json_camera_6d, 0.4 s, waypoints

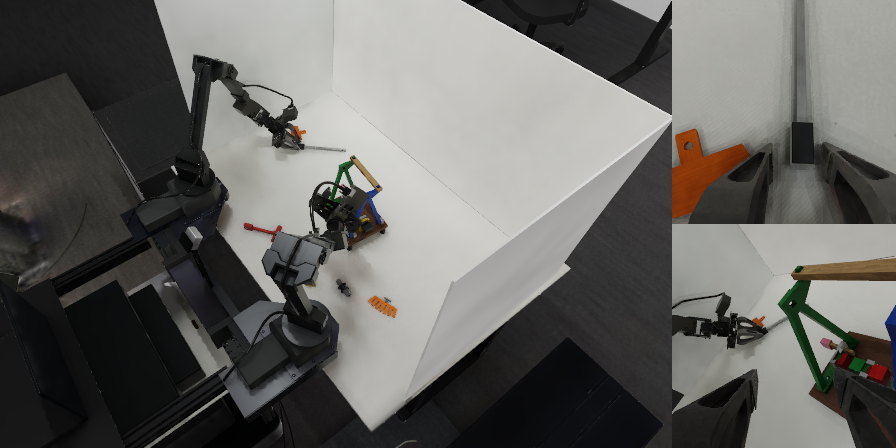R 1 -78 1284, 3 -59 80, 81 49 33, 54. L -146 -299 1710, 69 47 55, -9 81 -58, 33. Camera 1231, 0 -58 -81
{"right": {"position": [0.001, -0.078, 1.284], "rotation": [0.588, -0.639, -0.496, 0.808, 0.489, 0.328], "gripper": 0.054}, "left": {"position": [-0.146, -0.299, 1.710], "rotation": [0.721, -0.347, -0.600, -0.092, 0.810, -0.579], "gripper": 0.033}}

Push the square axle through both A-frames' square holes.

{"right": {"position": [0.001, -0.078, 1.284], "rotation": [0.588, -0.638, -0.498, 0.808, 0.489, 0.328], "gripper": 0.055}, "left": {"position": [-0.140, -0.295, 1.712], "rotation": [0.722, -0.338, -0.603, -0.103, 0.810, -0.577], "gripper": 0.034}}
